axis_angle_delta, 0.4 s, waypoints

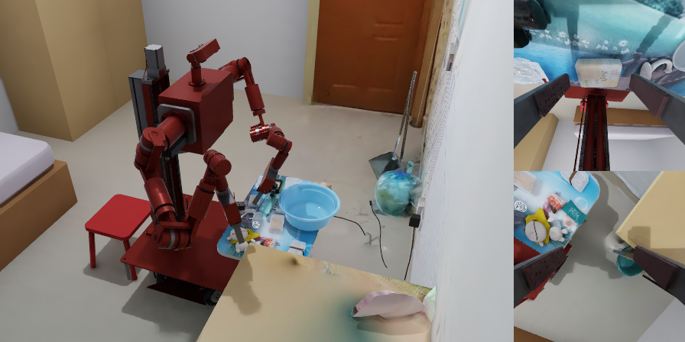R 323 -405 235, 23 5 -97, 60 -79 10, 94. L 235 41 44, -42 -6 -91, 15 -99 0, 83. Camera 784 -1473 1279, -28 78 -56, 94 34 0

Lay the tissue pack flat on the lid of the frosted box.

left position: -0.6 -0.2 -2.4; rotation: 0.13 -0.90 0.41 0.7; gripper: 8.2
